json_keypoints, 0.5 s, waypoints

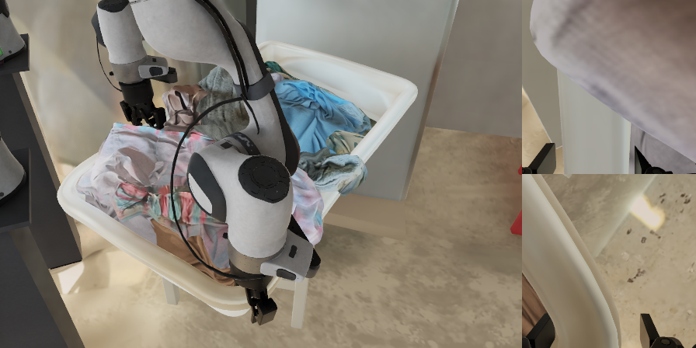R 412 -633 169, -2 14 -99, 9 -99 -14, 69. L 339 -67 179, 7 -11 -99, 56 -82 13, 64. Camera 250 -1094 901, 28 70 -65, 93 -36 1
{"right": {"points": [414.3, -649.3, 287.6, 408.5, -588.6, 175.0, 416.3, -676.7, 162.6]}, "left": {"points": [330.6, -53.7, 297.8, 362.8, -101.9, 184.6, 315.6, -33.0, 173.2]}}

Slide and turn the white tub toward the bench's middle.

{"right": {"points": [397.2, -639.0, 291.5, 393.9, -607.0, 174.8, 396.6, -638.8, 170.4]}, "left": {"points": [348.2, -45.1, 305.2, 364.2, -68.5, 187.9, 350.0, -48.0, 184.6]}}
